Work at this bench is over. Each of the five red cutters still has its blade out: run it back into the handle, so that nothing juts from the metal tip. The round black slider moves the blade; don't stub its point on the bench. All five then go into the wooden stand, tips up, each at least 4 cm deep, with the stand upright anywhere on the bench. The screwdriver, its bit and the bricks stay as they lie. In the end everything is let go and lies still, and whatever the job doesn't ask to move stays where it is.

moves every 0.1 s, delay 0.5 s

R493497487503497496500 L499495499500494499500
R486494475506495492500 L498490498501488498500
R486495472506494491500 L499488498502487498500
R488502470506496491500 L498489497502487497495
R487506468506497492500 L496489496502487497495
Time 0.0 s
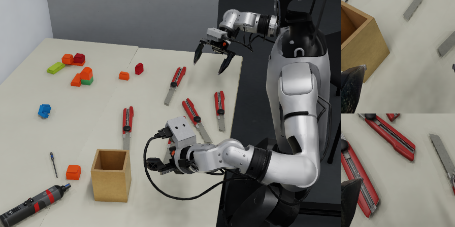C536 R521684556456567440415491552082e584652565 L486682448444556561579515559082e558660413

R485507465507497492500 L495488496502486497500
R491507476505498494500 L497492497502490498500
R492509476505498494480 L496493496502491497482
R489508472506498495480 L494492494502489497482
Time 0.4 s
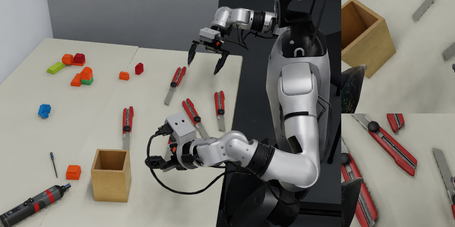C536 R516681547465572441411495546082e578651566 L485679447437557553571514569080e557660414

R484506464508497495489 L491490494502487497491
R491508477506498495500 L495495496501491497500
R492509478507499495482 L494497495501491496482
R489508474508498496482 L490496494501489496482
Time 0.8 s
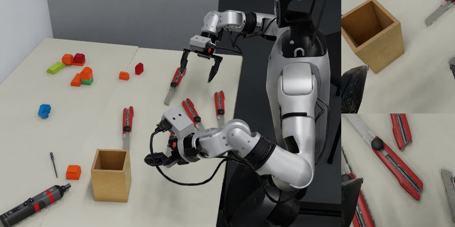C536 R511683537472578444409498542073e568651565 L484676445432558545561511579069e554661415

R484506466509497497491 L486494493502487496490
R490507479507499497500 L492499494501490495500
R491508480508499496484 L491503494501491494484
R488507474509498497484 L487502495501490495484e483494506
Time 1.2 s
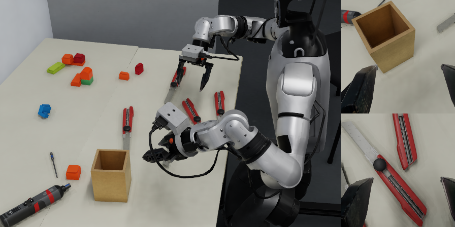C536 R506684524480583448407500537050e556652561 L480672443427559535549509587048e548661417

R485506465511497497492 L482501495501488495491e481490505
R489506480509499498500 L489503499501493495500
R490506482511499497500 L487504500501492495500
R489506480511498498500 L483504499501491495500
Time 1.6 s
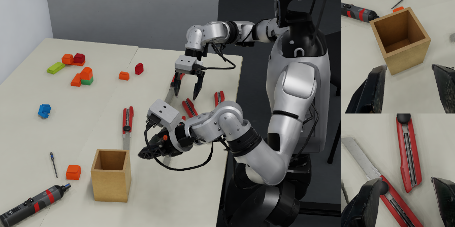C536 R504686516485587454406502534039e546651555 L476671441425560527539506592036e542661420

R489505475511497498500 L482503500501491495500
R491505484510499498500 L486506500501493495500
R493502492507500499500 L492505502500497496500
R494502495507499500500 L491505503500497497500
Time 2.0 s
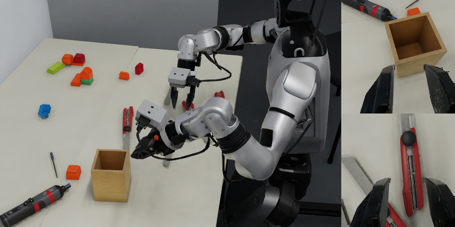C536 R500688506491592462405503531031e537649545 L471671438424563517526504597027e536659422

R494501495508498500500 L489504503500496497500
R494500492508497500500 L488503502500495498500e493493502
R494500495507498501500 L490503501499495498500e496492499
R495500496506498501500 L492503505501497498500
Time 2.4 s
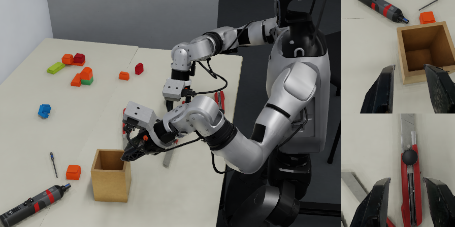C536 R498690497496595471404504527031e532646536 L466672437426566511516502599027e531658425

R495500496506498501500 L491502506501498498500
R495499496506498501500 L491500504501497499500
R495499497506498501500 L492501504
R495498498504499502500 L494500503e498493498
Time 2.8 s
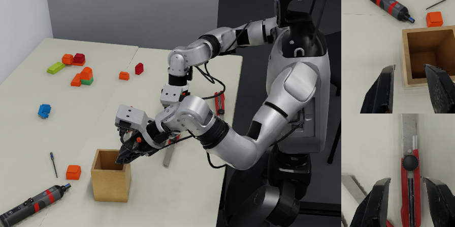C536 R497691495499598478403505525031e530644530 L462674436428569505509502600027e529656427

R495497499503499502500 L496498502e500493496
R496497500502499502500 L498496504
R496496500501499503500 L499498506
R496496499501499503500 L499497503
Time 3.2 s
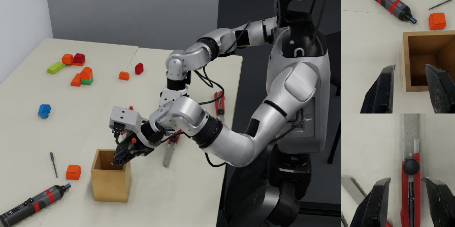C536 R497692494501598482403505524031e529643527 L460675437429571504505500600027e528655427

R496496499501499503500 L499497503
R497497500 L499497503
R498498500 L499497502
L499498501
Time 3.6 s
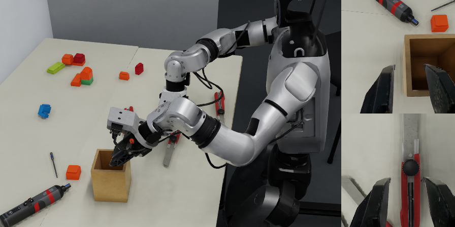C536 R497692494502599483403506524031e529643526 L459675437429570503505501600027e528654426

L499498501
hold
hold
hold
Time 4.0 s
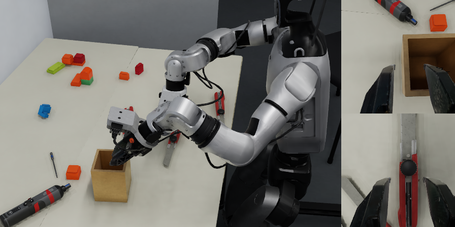C536 R496691494500599484403504523031e529643526 L459675437429571503505501600027e528654426

R498511500500499500485
R496522500500499500485
R496528501500499500486
R496527502501499500493
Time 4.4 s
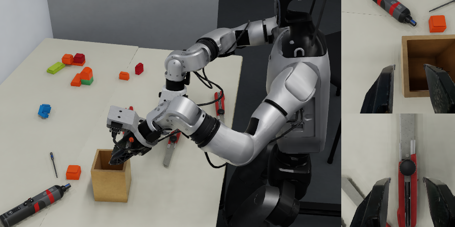C536 R496691494500599484403503523031e529643525 L459675438429570503505501600027e528654426

R498520502501500499500
R501515503
R504511505501501498500
R506510506
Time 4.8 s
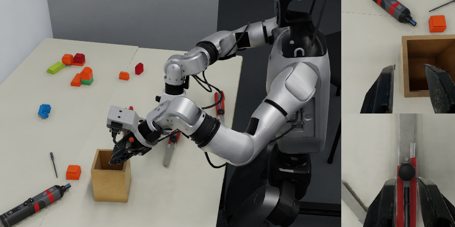C536 R495696493500599484403503522014e529645524 L459675438429570503505501600027e528654426

R508509518
R511509530501501497500
R513509537501502496500
R514509539502502497500
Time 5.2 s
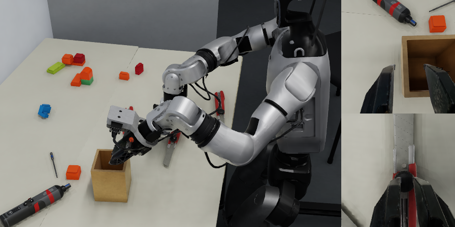C536 R495701494500599484403503522010e530648524 L459675438429570503505501600027e528654426

R514509537502501498500
R514509537
R512509529
R511509521500501497500
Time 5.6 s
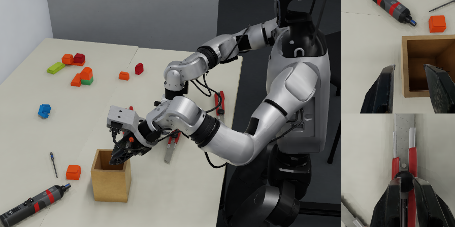C536 R496701501500599483402504521010e532649531 L459675438429570503505501600027e528654426

R508509514500501497500
R507508510500501497500
R504498505500501498500
R501488503500501500500
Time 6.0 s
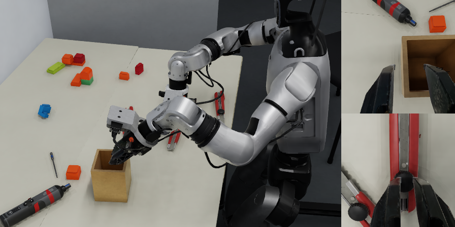C536 R499701514500599484402503522010e535649541 L459675438429570503505501600027e527654426

R498484489503501497518
R495481472505500495518
R494485470507501493510
R497493485506504494500
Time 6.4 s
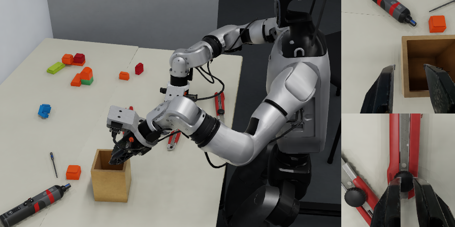C536 R499701515500599484402503521010e535648543 L459675438429570503505501600027e527654426

R498499489505503497516
R499502487505502499516
R498501486505501500508
R498501490505502501500e497492482
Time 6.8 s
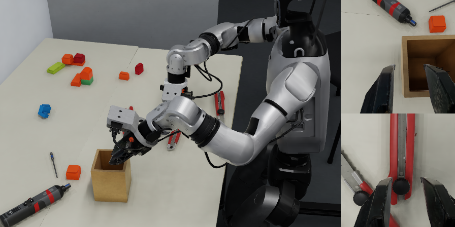C536 R497694507503599490402505519027e531644535 L459675438429570503505501600027e527654426

R498501493504502501500e498492486
R501503493502502499500
R502504493502501498500
R500502494
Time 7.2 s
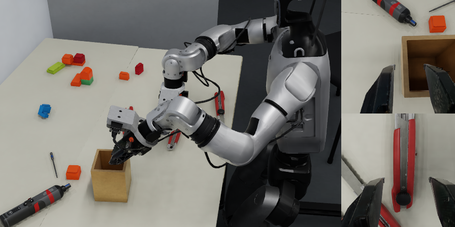C536 R496693501504600495402505520042e529641528 L459675438429570503505501600027e527654426

R499501494502501499500
R500501496
R501502499
R501502501
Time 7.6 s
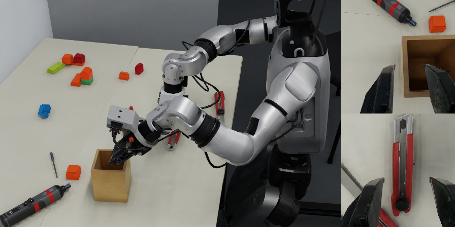C536 R495693498502600500402502521042e528640521 L459675438429570503505501600027e527654426

R501502501
R502501500
R502501500
R502501500
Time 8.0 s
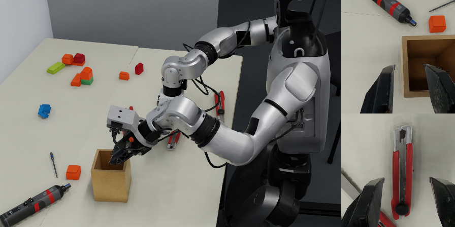C536 R495693496502600501402502521042e528639519 L459675438429570503505501600027e527654426

hold
hold
hold
hold
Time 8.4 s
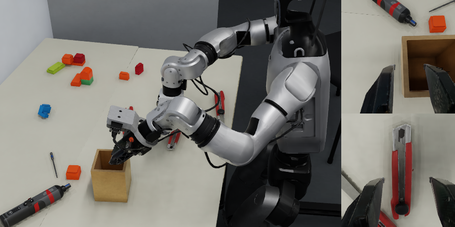C536 R495693496502600501402502521042e528639518 L459675438429570503505501600027e527654426

R501514501 L493510500500499500500
R501527501501501500500 L486521500
R500533501 L484528498
R498529502 L486530499
R497519504501501502491 L492527499499499500491
R497512504501501502491 L497525498499499499491
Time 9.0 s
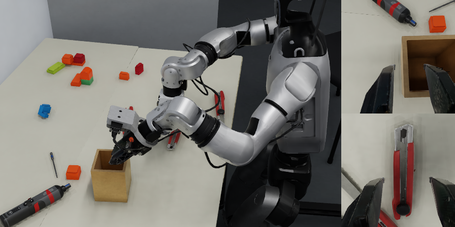C536 R496696496504600501402504522042e529642518 L458676438429570504506500600027e527654427

R497505502500500502473 L500517498499499499484
R498503501500500501478 L501510498499499499488
R499501501500499501485 L501506498500499499487
R499501501501499501484 L502505499500500499493
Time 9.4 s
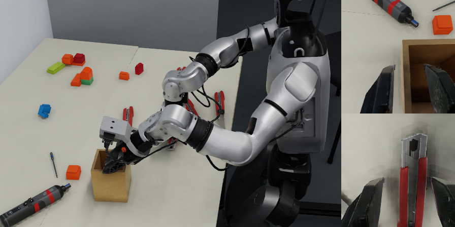C536 R497705496505600501403505524039e530646516 L454684438429570503505501600023e527655427

R500501500501499501484 L502505499500500499494
L502505499500500499494
R499494501 L502505499
R499487501 L502504499
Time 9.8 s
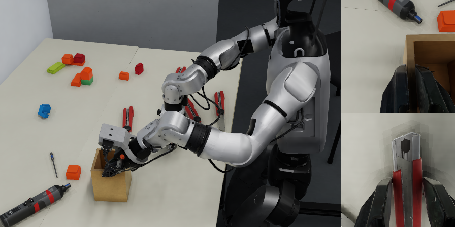C536 R496706497504600501403504524026e530647516 L453687438428570502504501600007e528656428

R499479500492500502490 L503499499
R498475499484500503490 L503493499
R499472494477500504490 L507484499497508499494
R500469488475499504490 L511476498494515501494
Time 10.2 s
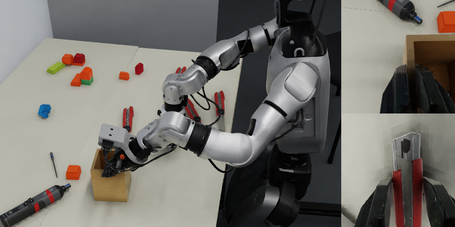C536 R496705497503600501403503524026e530646518 L453687438428569502504501600007e528656428

R498467488476499504490 L520472500494519503494
R497466490477500505490 L529475505495520503494
R498474490483500504490 L526481506498516502494
R498474491484500504490 L526480508499513504494
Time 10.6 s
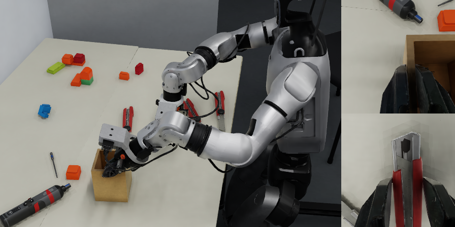C536 R494698499498599486403502526026e530645528 L455685436430571503508504600007e530654425

R498472492483500504490 L530481509500511504494
R497473495483501504490 L531483508500510504494
R498471493482501504490 L530483512500509504494
R498470493482501505490 L531485514501508504494
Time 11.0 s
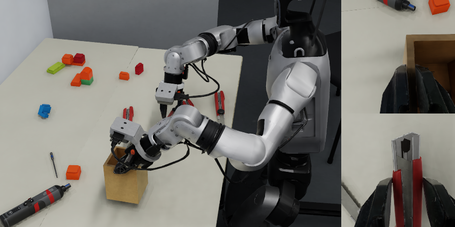C536 R493690499493594467404503527026e532645536 L463681435431572511527511596007e535651418

R498471494483501505490 L530487513501506503494
R499470493483501505490 L529491516501505503494
R500469493482502506490 L530494519502504502494e518500495
R500471494483502506490 L529497518502503501494e518497494
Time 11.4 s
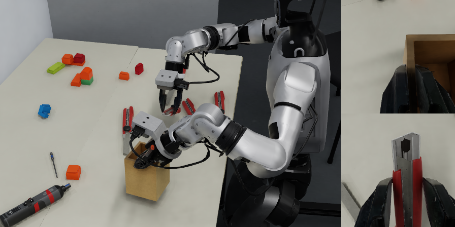C536 R492682498488586450404504529026e534646542 L477678439433572520540512591007e544650413

R501471494483502506490 L527499521503502501494
R501470494483503506490 L525499527505501502494
R502472495484502506490 L524503525504501500494
R502472494483503507490 L524509526507498498494
